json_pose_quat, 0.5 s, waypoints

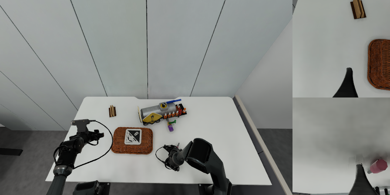R 248 -166 21, 55 -31 -77, 48 88 -2, 38. L 257 343 256, 61 7 -79, 12 -99 0, 60. Camera -60 24 955, 63 2 -77, 1 -100 -2
{"right": {"position": [0.248, -0.166, 0.021], "rotation": [0.323, 0.229, 0.914, -0.091], "gripper": 0.038}, "left": {"position": [0.257, 0.343, 0.256], "rotation": [0.020, -0.944, -0.055, -0.324], "gripper": 0.060}}

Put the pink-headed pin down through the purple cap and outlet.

{"right": {"position": [0.249, -0.163, 0.016], "rotation": [0.319, 0.229, 0.916, -0.083]}}
